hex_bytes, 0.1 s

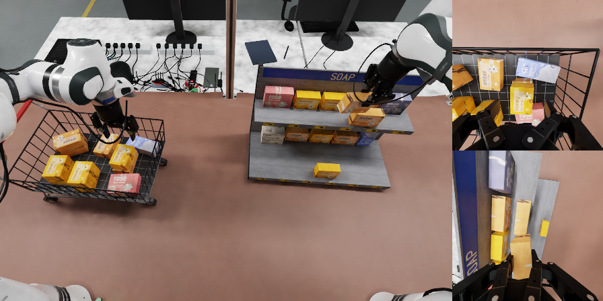R 446 608 583, -14 99 4, 9 6 -99, 34. L -374 755 533, -1 99 -16, 99 -1 -12, 89. Camera 1011, 0 84 54, 100 0 0

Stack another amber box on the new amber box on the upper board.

8867D77DD7EF832858FFF8018017FB8017FE7F3009
